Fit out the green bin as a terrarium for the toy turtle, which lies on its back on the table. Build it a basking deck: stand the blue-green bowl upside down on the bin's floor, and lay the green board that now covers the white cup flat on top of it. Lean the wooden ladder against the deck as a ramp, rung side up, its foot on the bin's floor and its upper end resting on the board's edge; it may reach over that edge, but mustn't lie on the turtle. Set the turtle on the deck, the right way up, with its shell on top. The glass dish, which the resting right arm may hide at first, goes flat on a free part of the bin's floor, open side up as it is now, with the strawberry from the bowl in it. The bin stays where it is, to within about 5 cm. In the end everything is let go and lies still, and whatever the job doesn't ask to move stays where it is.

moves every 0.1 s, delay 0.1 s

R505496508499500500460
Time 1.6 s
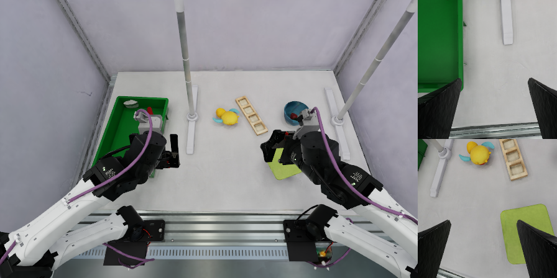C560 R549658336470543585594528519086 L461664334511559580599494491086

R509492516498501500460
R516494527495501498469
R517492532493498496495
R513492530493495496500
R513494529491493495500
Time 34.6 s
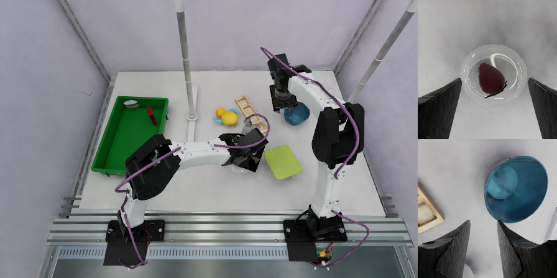C560 R573689391526589537596472501034 L527706344523584549591499459080

L500500501500500500460
L497501498499500502460
L497501498499500502460
L497499498500499502460
L500484500501499499490
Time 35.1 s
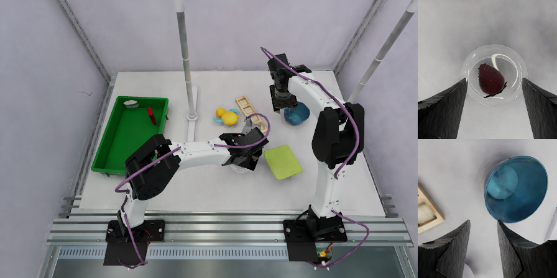C560 R573689391526589537596472501034 L528706344524583550591499459069

L503469502502499497490
L502454502503500496490
L502439502504500494490
L484434501503502495490
L467433500503503497490
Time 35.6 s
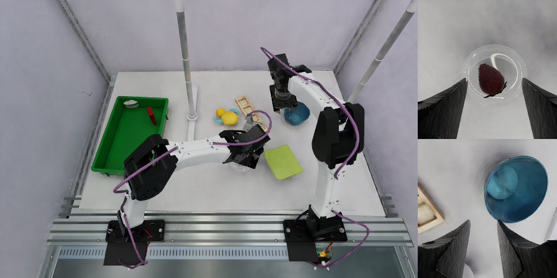C560 R573689391526589537596472501034 L528698345525583550591498458069

L455442502502503498490
L448457503502504500490
L447473500500505502490
L461486496499505503490
L463487496500505502490
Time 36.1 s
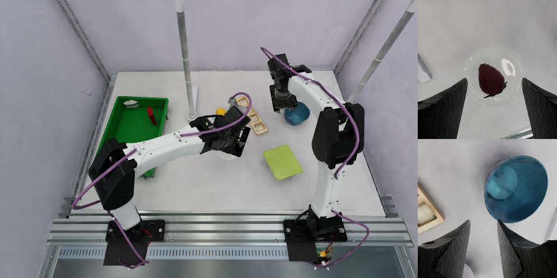C560 R573689391526589537596472501034 L513683348528581552590497457069

L462487497500505501490
L454485499501505501490
L464483501501504500490
L465485501502505500490
L464489499501506501490
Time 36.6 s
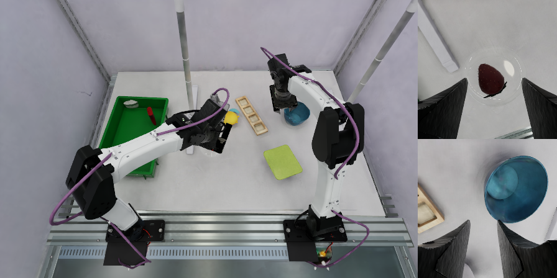C560 R573689391526589537596472501034 L498680351527581552590499455069

L456493498500506501490
L465491499500505500490
L466490499501505500490
L467492497500507500490
L459495497500507501490
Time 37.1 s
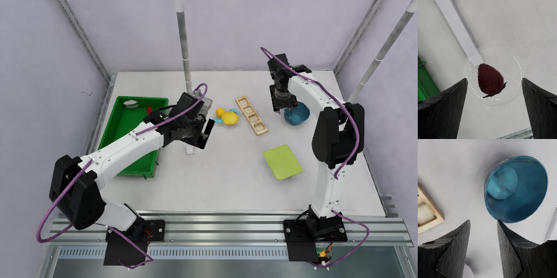C560 R573689391526589537596472501034 L484678353528582551588500452069

L466495497500506501490
L467495497500506501490
L468496496499508500490
L461498496498508500490
L468498496499506500490
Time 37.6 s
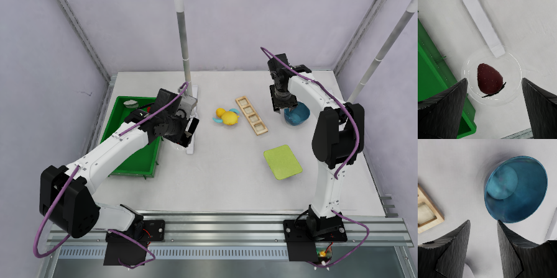C560 R573689391526589537596472501034 L470678356528582550587501450069

L469498495500507500490
L470499495500508500490
L464500495499509499490
L470498496499506500490
L473499497499508499490
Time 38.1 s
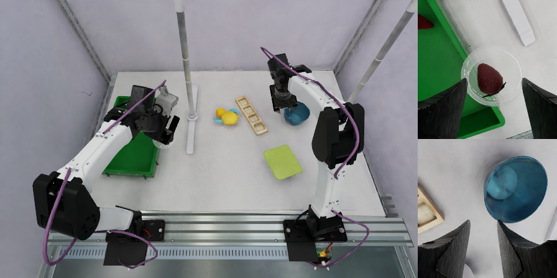C560 R573689391526589537596472501034 L454678359527583549586502449069

L475499499500509499490
L469500504500509498490
L473500505500507498490
L477505504499509498490
L478508503500510498490
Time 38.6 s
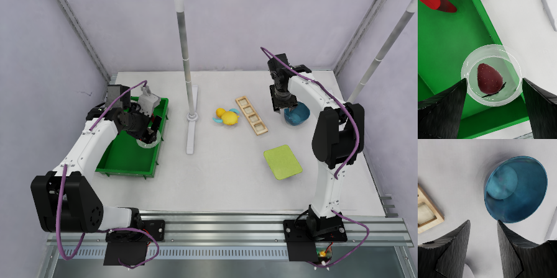C560 R573689391526589537596472501034 L439680360527584547585502447069

L475509503500510498490
L479519501500509497490
L489527498499509497490
L500526496499509496490
L505528496500507496490
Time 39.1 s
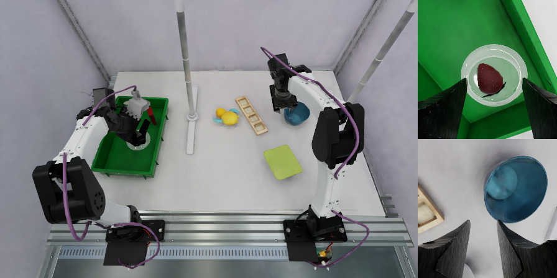C560 R573689391526589537596472501034 L429688361529586543582501442069

L507524500501505496490
L506521502503503497490
L507518503503503497490
L507515503503502497490
L507510503502502496490
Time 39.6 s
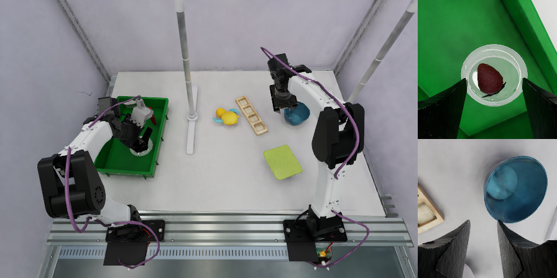C560 R573689391526589537596472501034 L428697360530586542580501439069

L507508502501502496490
L507508501501502496490
L507510499501502496490
L507511498500502496490
L507511498500502496490
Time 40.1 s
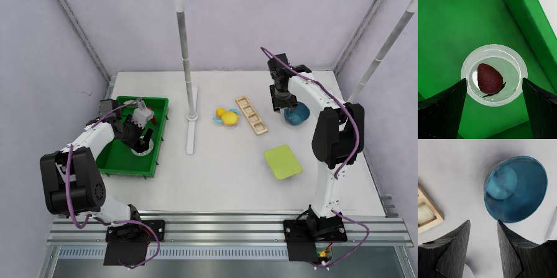C560 R573689391526589537596472501034 L428701362531585543579502439069

L507507499500502496490
L507504498500502496490
L507502497500502496490
L507502497500502496490
L507502496500502496490
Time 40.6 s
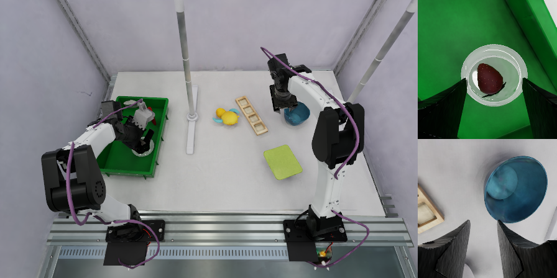C560 R573689391526589537596472501034 L428702362531585543579502439069

L507502496500501496490
L506502496499501497490
L505500498
L503498500
L502499500
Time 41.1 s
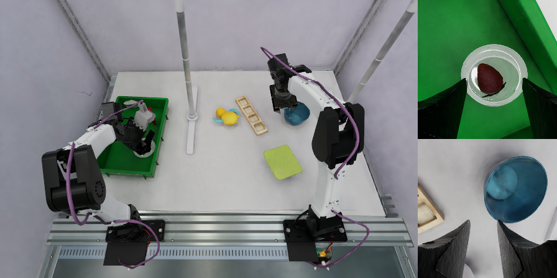C560 R573689391526589537596472501034 L430703361533584542578500438069

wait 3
R502505502 L500503498
R503510504 L500507497
R506520509 L499511497
R509530513 L500512498
R510534513 L499509500
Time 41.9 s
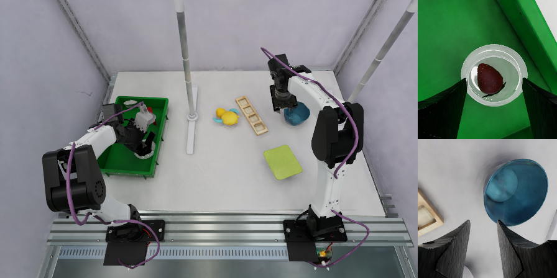C560 R574691392526589537596472501034 L430704360534584542578499438069

R509535512 L500506502
R505530508 L499505501
R503525507 L500505500
R500518503 L499505499500499500514
R500513500 L499505499500499500507
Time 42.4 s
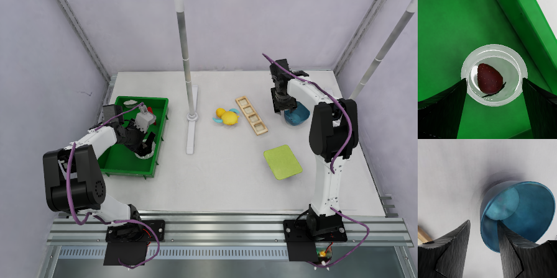C560 R577700397527589538596471500034 L430705361534584543578500438069

R499510497 L499505499499499500516
R499510496 L499503499499499500507
R499510495 L497487502502500501507
R499510495498499501500 L495471505505500502500
R499508495 L494464507507500502500
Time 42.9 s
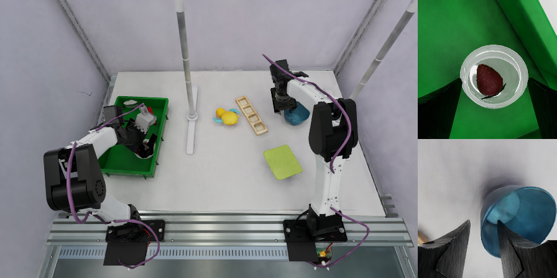C560 R578701397527588538596471500034 L430706361534583543578500438085

R499505498 L492451503507500500500
R498502500 L491442499506500499500
R498501501 L493451496504501499500
R498501500499500501466 L507454492501503493500
R499501499499500501466 L519458488498505486500
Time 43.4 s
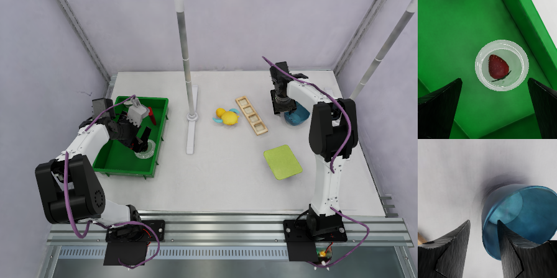C560 R577702397526589538596472501021 L428692362534581548580502440085

R500501499499500500479 L533460487496505481500
R498501499 L541461488497505478500
R498501499 L541468488497504480500
R498501499 L545475484496503478500
L548478482495503476500
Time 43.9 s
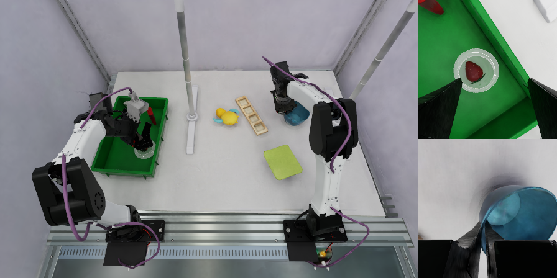C560 R578702397526589538596471501003 L438686358553575541576481437085

L539481484496502480500
R499487503502500502498 L540484483496501478500
R498472508505500502498 L542485486496501477500
R498460507506500503498 L545484486497500475500
R499449506506500503498 L545483489498500474500
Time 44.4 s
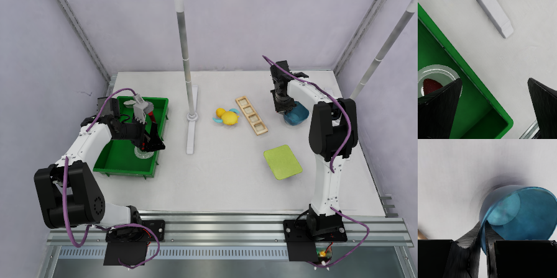C560 R577701397524589537596473502003 L451684353568564535569460440085

R497446501505500509498 L542482490499499474500
R494443495503499515498 L539482493499499474500
R488446489502499520498 L536481494500499475500
R481446486502498523498 L533481496501499476500
R473453480502497525498 L530481497501499477500
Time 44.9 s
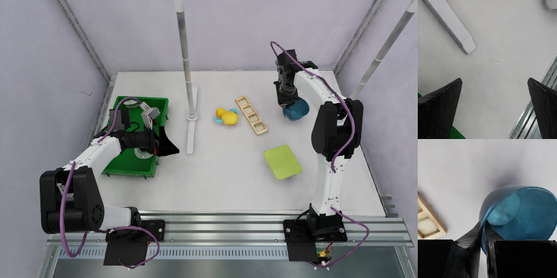C560 R574691397508593535600490502003 L465686347583544534556436447085

R469460476500497526498 L528481499502499478500
R465464475500497527498 L525483501501498479500
R463468474500497527498 L523485501501498481500
R461472474500497527498 L521485502501498482500
R460472475500497528498 L519485503502498483500
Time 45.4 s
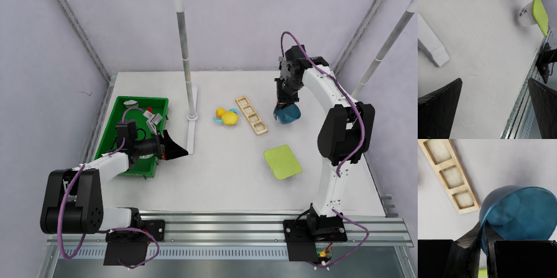C560 R563686389479593529598521504003 L474687345590527535542421454085

R456470477502497528498 L516484505503498485500
R453469479504496529498 L513483507505498487500
R452469481505496529498 L510482508506498489500
R451469483506497530498 L508484508506498490500
R449469483506496530498 L507486507505498492500
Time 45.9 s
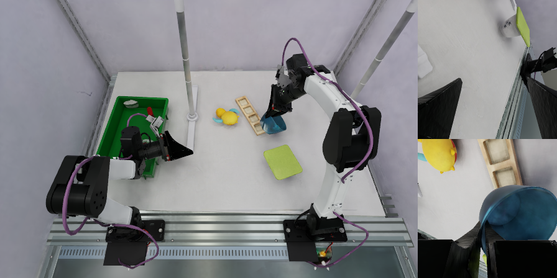C560 R551684380454586522588547500003 L478686345591515538532415458085

R448470483506496531498 L507487507505498493500
R447469483506496531498 L508487507505498496500
R448468483506496532498 L507489508505498498500
R448467482506496532498 L507491509505498499500
R448466483507496533498 L505494510504497499500
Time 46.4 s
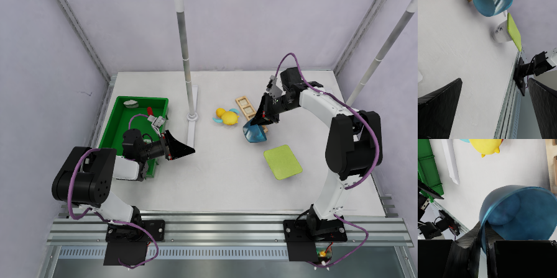C560 R534685371427566518567574496003 L481684345592509537526413457085

R448466482507496533498 L505495510504497500500
R448464482508496533498 L505494511504497500500
R451466484507497532498 L504493510505497500500
R456466487507497529498 L503492511505497500500
R463466491508497526498 L503493511505497500500
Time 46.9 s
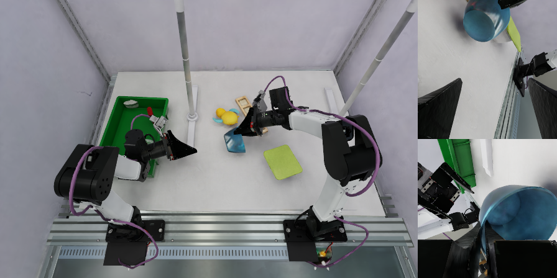C560 R519686363412545515543589489003 L482685346592509537525413458085

R474467496509498520498 L502493511504497500500
R479472496509498517498 L502493511504497500500
R482478494507498515498 L502492511504497500500
R482482492506498513498 L502492511505497500500
R483483490506498512498 L502492510505497500500
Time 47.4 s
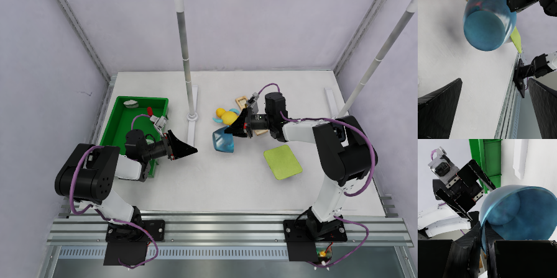C560 R510681362405527517525596490003 L483685346592509538526413458085

R486482491507498511498 L501493508504498500500
R490483493507498509498 L501496505
R491484494507498508498 L501498502
R490485493507498508498
R489486490506498508498
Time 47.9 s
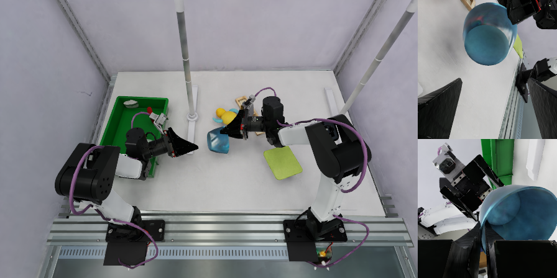C560 R506679361403518517516598489003 L483684349591508541527415455085

R491488490506498507498
R494488492506499505498
R497488495507499504498
R497489496507500503498
R497490495507499503498
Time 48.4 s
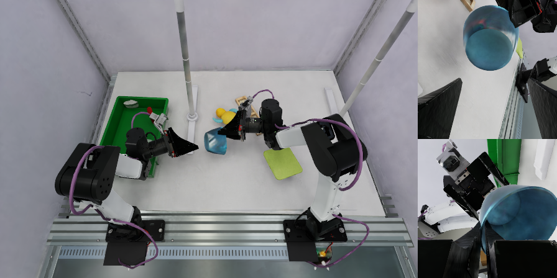C560 R505678359402514516513599489003 L483684349591508541527415455085

R497491495507499503498
R498491496506500502498
R498492498505500502498
R499493500504500501498
R500493501503501501498
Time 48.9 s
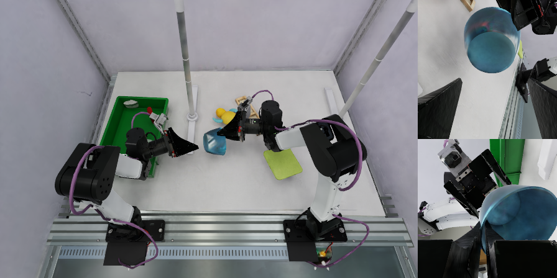C560 R504677358402512515511599492003 L483684349591508541527415455085

R500495501
R500495501
R500496500
R500496500
R500497500
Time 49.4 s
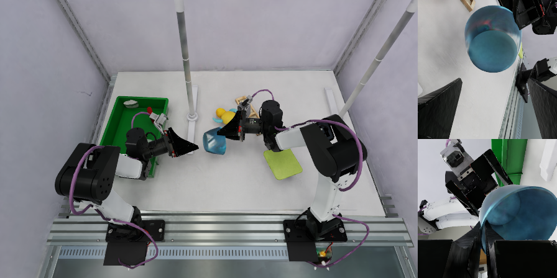C560 R504676358402511515510599494003 L483684349591508541527415455085

hold
hold
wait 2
L507499502501499500500
L514498504
L520499508
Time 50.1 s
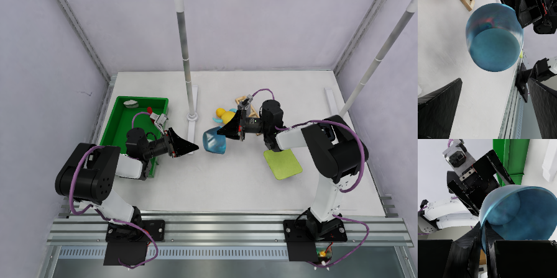C560 R504675358402511516510599495003 L484683348591508540527415455085

L519499512501496500500
L515502515500495500500
L511504514499494500500
L508504514499495500500
L506504513499495500500
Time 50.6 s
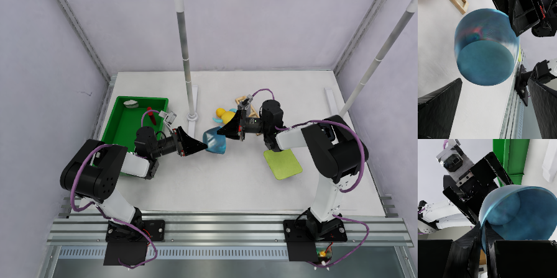C560 R504675358402511516510599495003 L492683349592507539526416453085

L506503512499496500500
L507504511499496500500
L508504510499497500500
L505505509499497500500
L502504508499497500500
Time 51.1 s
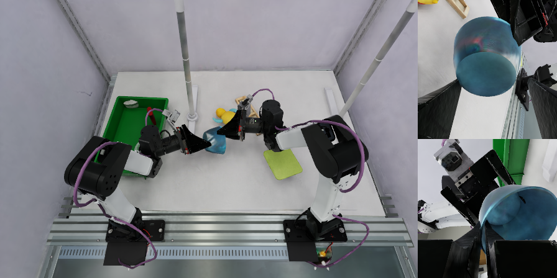C560 R504675358402511516510599495003 L495683351591507540527416453085

L499504507499497500500
L499503507499497500500
L499503507499497500500
L499503507499497500500
L499503505
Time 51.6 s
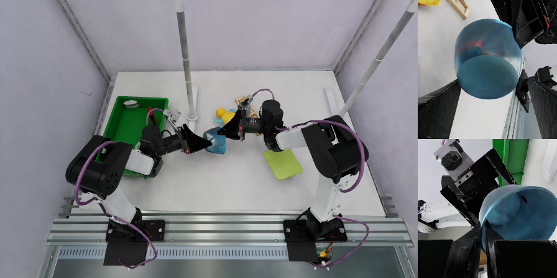C560 R504676358402511516510599495003 L495683352591507541527415454085

L499502503
L500501502
L500500501501500500460
L500500500500500500460
L500500500500500500460
